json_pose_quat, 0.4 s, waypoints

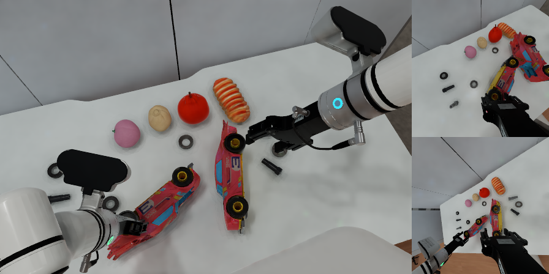R 321 -116 260, 22 44 -87, -27 -83 -49, 57. L 294 160 120, 26 -11 -96, -49 -87 -3, 55. Camera 122 48 748, 43 -12 -89, -28 -96 0
{"right": {"position": [0.321, -0.116, 0.260], "rotation": [0.244, -0.954, 0.158, -0.074], "gripper": 0.057}, "left": {"position": [0.294, 0.160, 0.120], "rotation": [0.021, 0.957, -0.253, 0.142], "gripper": 0.055}}

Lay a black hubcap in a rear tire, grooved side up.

{"right": {"position": [0.321, -0.115, 0.260], "rotation": [0.244, -0.954, 0.157, -0.074], "gripper": 0.058}, "left": {"position": [0.328, 0.186, 0.140], "rotation": [0.011, 0.981, -0.138, 0.135], "gripper": 0.050}}
